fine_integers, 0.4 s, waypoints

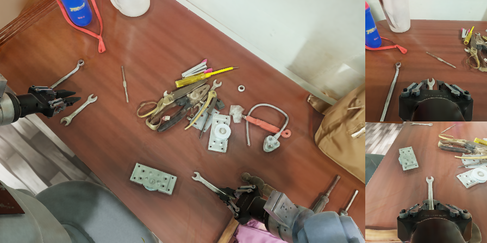R 377 -198 13, -7 66 -74, 99 11 0, 11. L 300 264 70, 72 0 -69, 0 -100 0, 23. Camera 228 -202 751, 29 26 -92, 67 -74 0
37718,-19788,1277,-16824,-18793,-6469,1103,29982,26423,6992,28894,6,12260,2278

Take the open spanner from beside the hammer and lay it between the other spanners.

37871,-19695,6258,-16767,-18823,-6529,0,29979,26434,6998,28886,2,12279,2370
